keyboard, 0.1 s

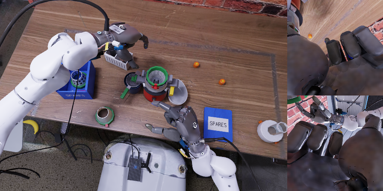R 28 603 170, -93 4 38, -25 68 -69, 69, tips -60 -124 233, -59 -205 234, -20 -138 138, 3 -141 131, 16 -149 122. L -20 622 395, 17 98 -5, 31 0 95, 77, tips -80 129 214, -82 219 214, -36 150 119, -14 155 117, 2 161 108. Camera 810, 0 93 36, 100 0 0

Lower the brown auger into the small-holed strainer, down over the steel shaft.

R> z4 L> a10 f4 w10 q3 x15 thumb 1 3 0 index 1 -3 0
